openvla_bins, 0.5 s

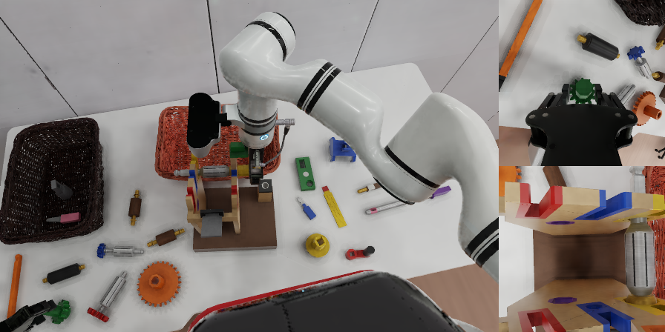R 10 7 682, -1 44 90, -5 -90 44, 35. L -416 296 682, 29 -1 96, 66 -72 -21, 36. Camera 792, 0 -45 -89

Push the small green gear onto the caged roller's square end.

128 128 128 128 128 128 0 131 128 138 128 128 127 136
